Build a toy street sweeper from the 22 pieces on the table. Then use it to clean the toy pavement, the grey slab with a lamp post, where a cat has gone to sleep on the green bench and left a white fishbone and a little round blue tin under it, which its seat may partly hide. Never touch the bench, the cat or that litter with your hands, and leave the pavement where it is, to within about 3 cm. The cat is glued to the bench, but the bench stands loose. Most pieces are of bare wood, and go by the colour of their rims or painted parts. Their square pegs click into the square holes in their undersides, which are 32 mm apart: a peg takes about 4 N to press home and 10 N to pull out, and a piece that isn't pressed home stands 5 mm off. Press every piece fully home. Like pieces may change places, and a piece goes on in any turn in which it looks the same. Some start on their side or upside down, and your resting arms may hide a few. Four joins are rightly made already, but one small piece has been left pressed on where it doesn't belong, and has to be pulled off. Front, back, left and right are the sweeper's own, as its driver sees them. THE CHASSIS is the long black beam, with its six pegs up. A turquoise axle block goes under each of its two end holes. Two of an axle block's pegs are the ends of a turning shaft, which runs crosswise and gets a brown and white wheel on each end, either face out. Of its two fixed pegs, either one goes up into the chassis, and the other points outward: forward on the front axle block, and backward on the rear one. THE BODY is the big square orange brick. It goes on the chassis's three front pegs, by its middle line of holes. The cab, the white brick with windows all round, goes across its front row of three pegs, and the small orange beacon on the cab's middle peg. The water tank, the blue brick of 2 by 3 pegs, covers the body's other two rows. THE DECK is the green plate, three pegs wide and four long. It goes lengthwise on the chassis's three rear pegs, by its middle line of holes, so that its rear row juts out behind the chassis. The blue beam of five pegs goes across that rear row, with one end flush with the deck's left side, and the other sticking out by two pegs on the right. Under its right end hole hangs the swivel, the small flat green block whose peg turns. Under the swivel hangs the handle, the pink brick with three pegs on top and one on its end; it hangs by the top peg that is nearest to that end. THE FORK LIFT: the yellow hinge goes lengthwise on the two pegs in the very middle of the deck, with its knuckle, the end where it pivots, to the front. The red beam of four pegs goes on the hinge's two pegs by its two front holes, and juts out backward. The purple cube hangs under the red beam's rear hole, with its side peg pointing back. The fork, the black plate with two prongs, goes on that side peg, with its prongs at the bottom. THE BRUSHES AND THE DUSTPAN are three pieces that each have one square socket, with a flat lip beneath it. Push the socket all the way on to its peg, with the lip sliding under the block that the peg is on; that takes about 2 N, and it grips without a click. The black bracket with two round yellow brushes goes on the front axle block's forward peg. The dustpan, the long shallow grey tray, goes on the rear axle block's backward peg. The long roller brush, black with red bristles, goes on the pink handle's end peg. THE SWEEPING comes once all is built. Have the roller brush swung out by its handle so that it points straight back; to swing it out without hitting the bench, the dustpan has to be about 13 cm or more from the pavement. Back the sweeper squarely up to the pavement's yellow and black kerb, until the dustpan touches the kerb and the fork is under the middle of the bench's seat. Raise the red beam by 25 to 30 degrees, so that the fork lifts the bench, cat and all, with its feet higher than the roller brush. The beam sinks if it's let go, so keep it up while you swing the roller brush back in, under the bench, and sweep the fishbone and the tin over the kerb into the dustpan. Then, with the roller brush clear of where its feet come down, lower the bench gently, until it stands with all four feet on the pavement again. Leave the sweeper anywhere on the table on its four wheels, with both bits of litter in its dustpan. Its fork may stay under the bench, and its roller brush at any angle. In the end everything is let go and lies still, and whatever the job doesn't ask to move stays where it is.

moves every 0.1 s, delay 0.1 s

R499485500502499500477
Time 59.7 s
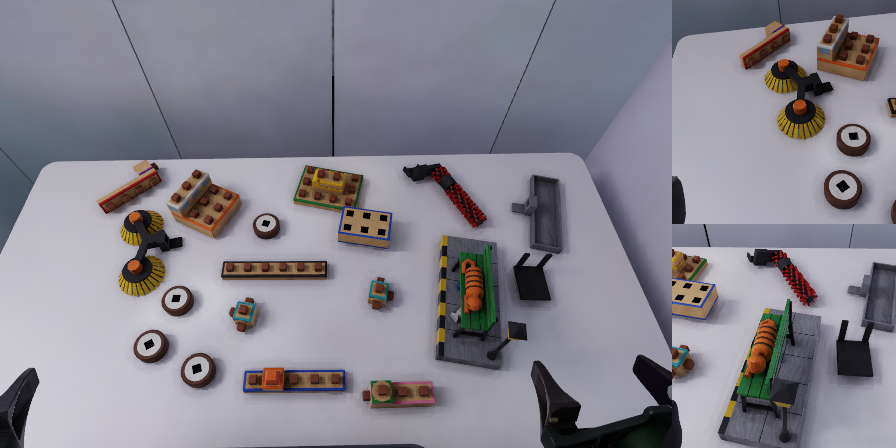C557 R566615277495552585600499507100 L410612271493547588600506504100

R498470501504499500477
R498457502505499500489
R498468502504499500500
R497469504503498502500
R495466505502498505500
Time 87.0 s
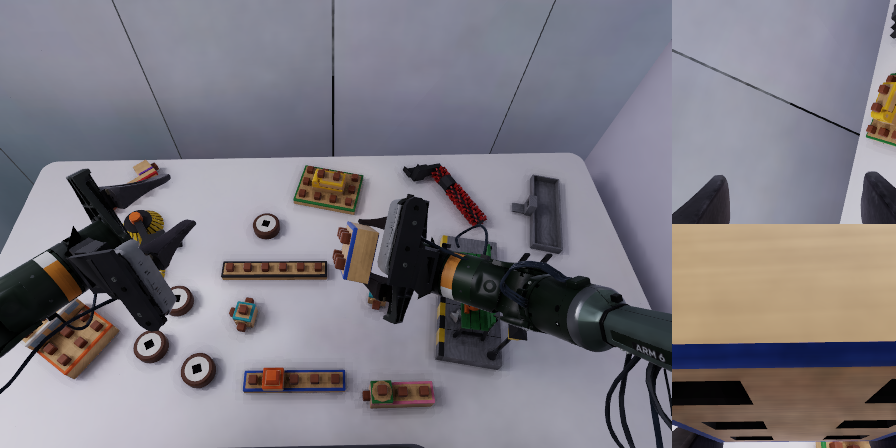C557 R506634323427545552518439577063 L452608325561516578534583456059

R474492479508482504490 L533508465497518496500
R476491480508483504490 L531508466497517496500
R475491481508483505490 L529510464496518497500
R474490483509483506490 L527511463496518497500
R475489485508484506490 L525512463495517498500
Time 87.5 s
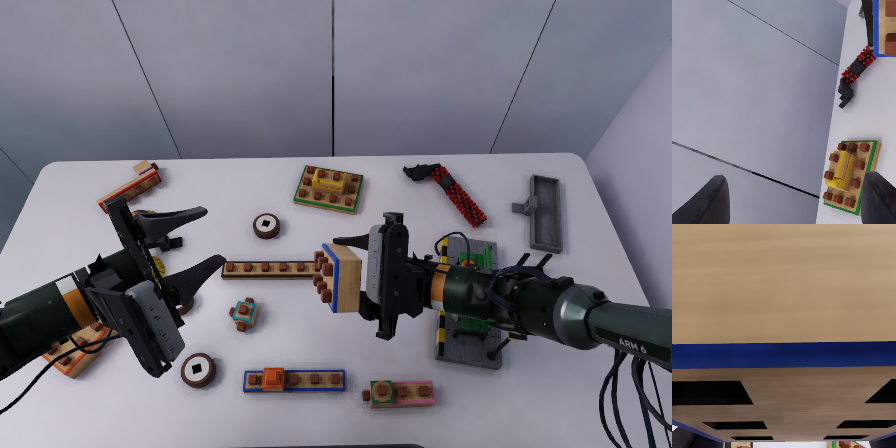C557 R497634315417540540502432573063 L464610314577515562526581448059

R481488491506488506490 L518509473496512498500
R482487495506490505490 L513509477496510499500
R482488498506491505490 L511509478496509499500
R482488499506491505490 L511510477496509499500
R484489499505492505490 L510510479496508499500
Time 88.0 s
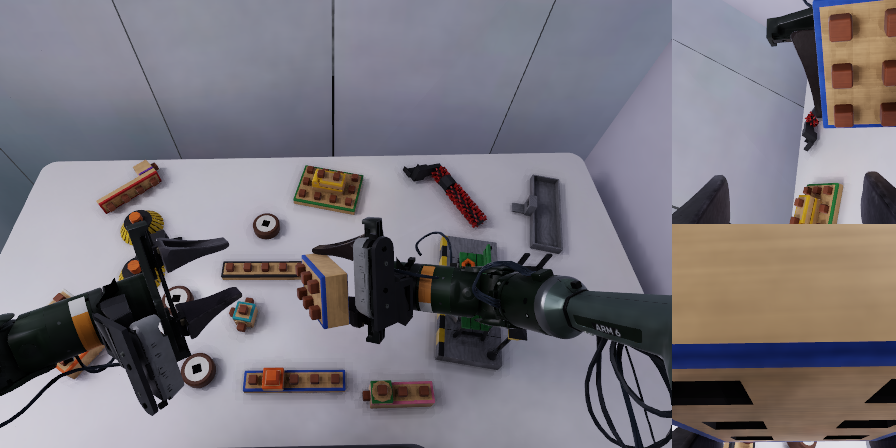C557 R491633312412536531494427568063 L470613305586516549518580443059

R486489499504493505490 L508508482496507499500
R487489499504494505490 L507508485496506500500
R488489499504495505490 L506507486496506500500
R488489499503495505490 L506507486496505500500
R488489499503495505490 L506507486496505499500
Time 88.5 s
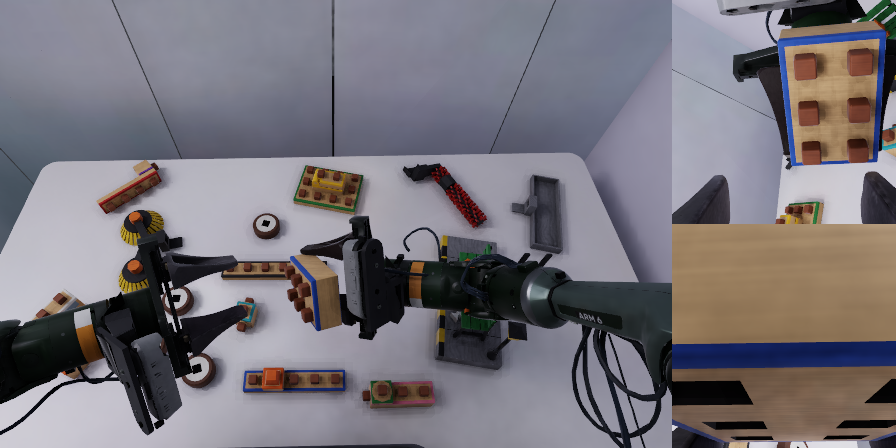C557 R488633311410534527490424565063 L473615300589517543514579440059

R489489499503495505490 L506507487497505499500
R491489499502496505490 L505505490497504499500
R493490499502497505490 L504505492497503499500
R494490499501497505490 L503505494497502500500
R494490499501497505490 L502505494497502500500
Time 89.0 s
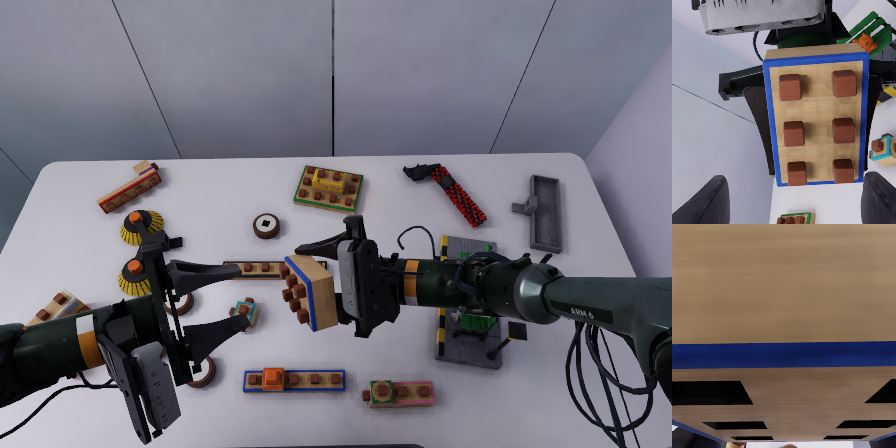C557 R486632311409533525489423563063 L474615298590517540512579439059

R495490499501498505490 L502505495497502500500
R496492500501498504490 L502505496497501500500
R498495500 L502504496
R499497501 L501503497
L500502500
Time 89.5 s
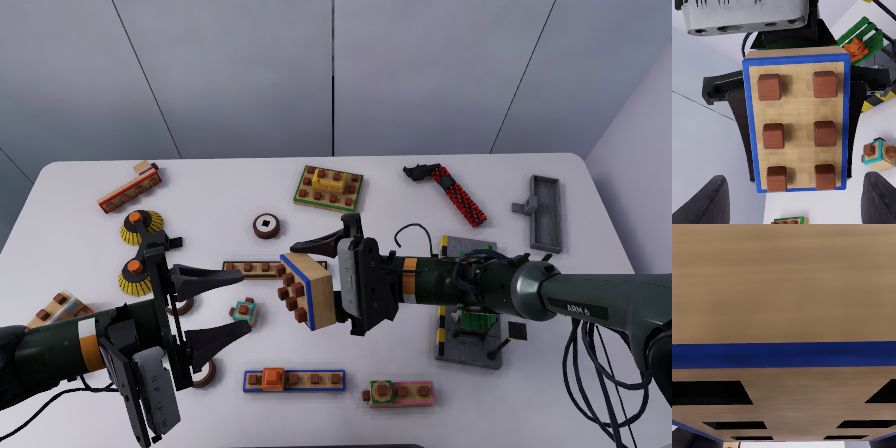C557 R485630311407529523491422562063 L475616296591517538511578438059

hold
hold
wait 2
L505501503
L511503505
L515503508502498501500
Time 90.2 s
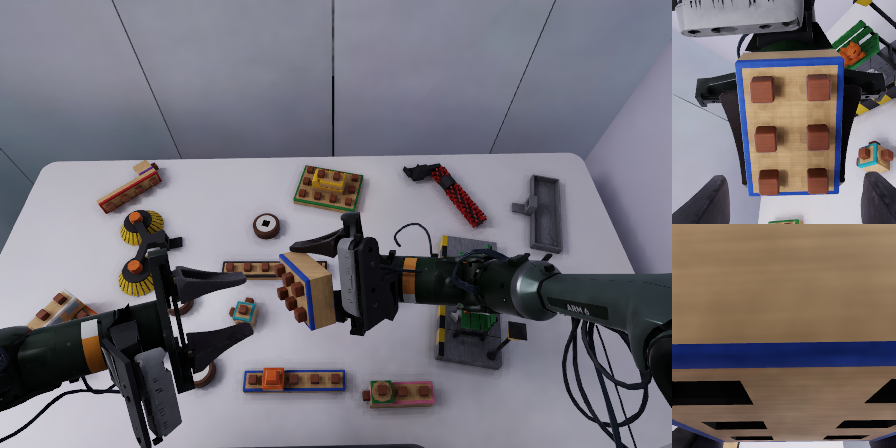C557 R485630311407529523491422562063 L476617296591517537511577437059

L515503511503497501500
L515502513503497501500
L515500513503498500500
L513499512502498500500
L511498510
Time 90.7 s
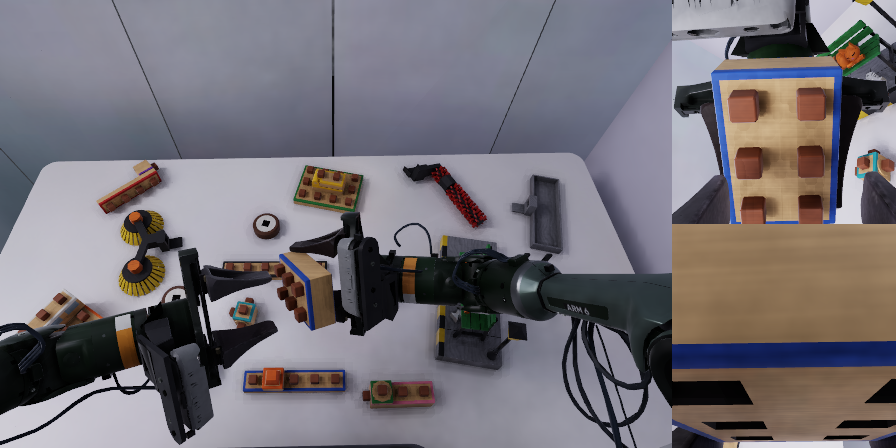C557 R485630311407529523491422562063 L482620298591518538511576436059

L508497508
L507497508
L507498508
L508498508
L508498508
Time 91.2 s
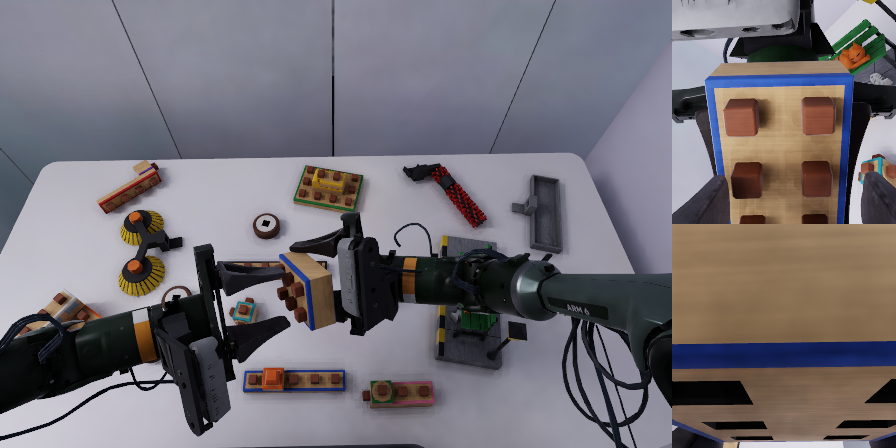C557 R485630311407529523491422562063 L486621300591519538511576436059

L506497507
L503497505
L501496504503499500460
L501496504503499501460
L501498502502500501460
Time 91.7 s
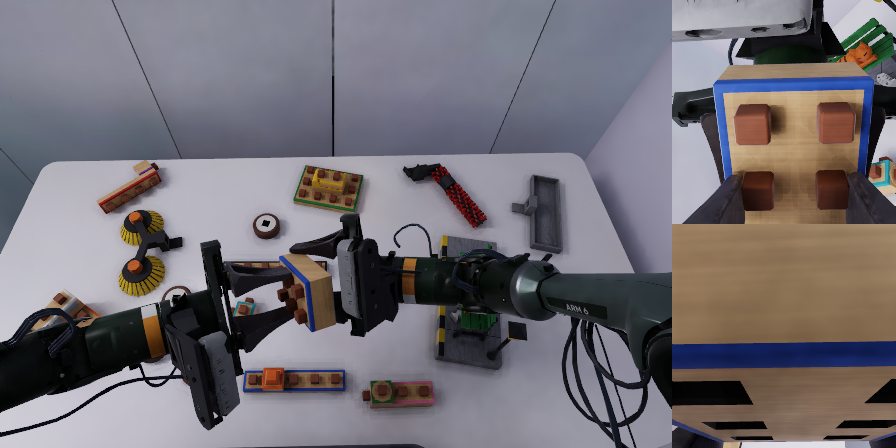C557 R485630311407529522490422562063 L487621301590518539513576437045

L501498502502500501460
L501498501502500501460
L501498501
hold
hold
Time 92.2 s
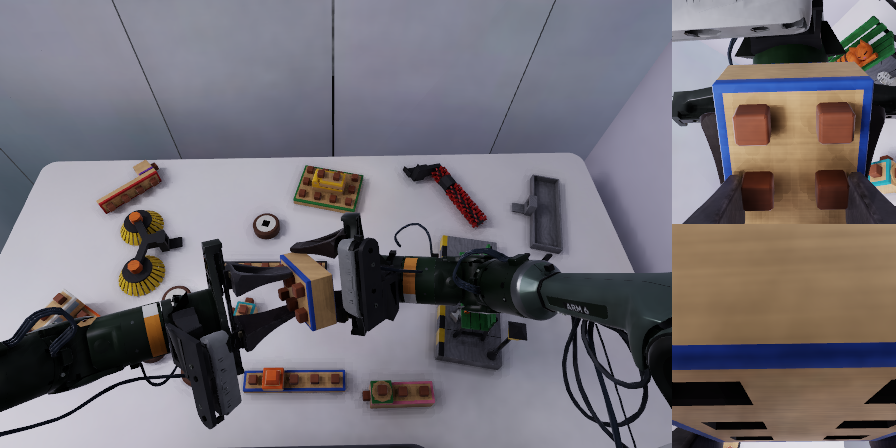C557 R485630311407529523490422562063 L487621302590518540512577437045

hold
R499499500499501500515
R499499500499501500515
R499499500499500500513
L500496500
